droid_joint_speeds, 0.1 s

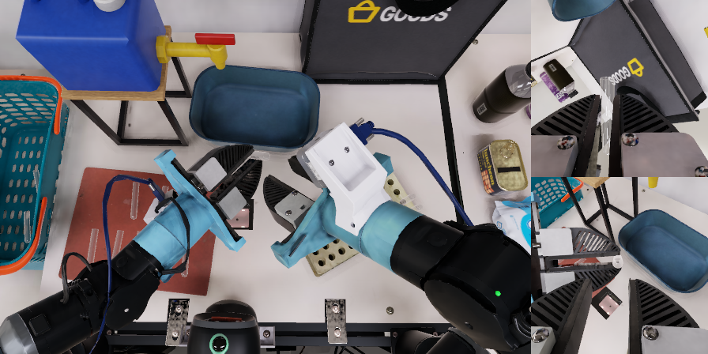R joints 40 62 -59 8 42 0, 241 -50 406, 52 57 -64, 66 -74 -13, 31. L joints -55 73 -31 -32 -27 -117, 283 1 352, 76 -61 -23, 61 54 59, 9. Camera 112 -23 849, 28 0 -96, 0 -100 0

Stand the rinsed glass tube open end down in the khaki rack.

[0.02, 0.01, 0.00, -0.01, -0.02, 0.02, 0.69, -0.03, -0.04, 0.02, -0.03, 0.01, 0.07, 1.00]
